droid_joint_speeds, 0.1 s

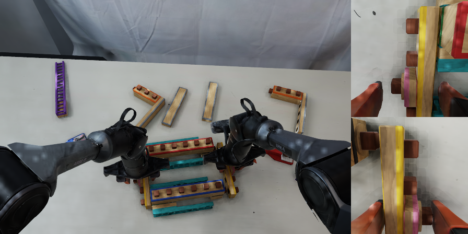R joints 25 115 -66 2 47 12, 319 -150 25, -1 0 -100, 19 -98 0, 42. L joints -28 112 -62 -3 45 -45, 270 101 36, 1 0 -100, 18 -98 1, 56. Camera -7 -9 758, 55 3 -83, 5 -100 0

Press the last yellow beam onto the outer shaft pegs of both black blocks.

[0.00, 0.00, 0.00, 0.00, 0.00, 0.00, 1.00, -0.01, 0.06, 0.05, -0.01, -0.11, 0.00, 0.43]
